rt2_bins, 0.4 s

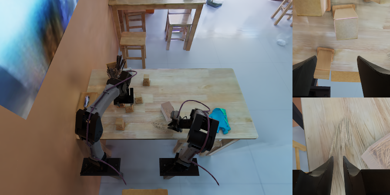R 227 -182 50, 18 88 -44, 98 -21 -3, 16. L 343 101 133, 25 1 -97, 6 -100 1, 70. Camera -126 -45 990, 52 1 -86, 0 -100 -1

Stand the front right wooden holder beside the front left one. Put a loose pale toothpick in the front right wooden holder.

0 128 128 128 128 128 128 211 145 121 122 129 129 134 39
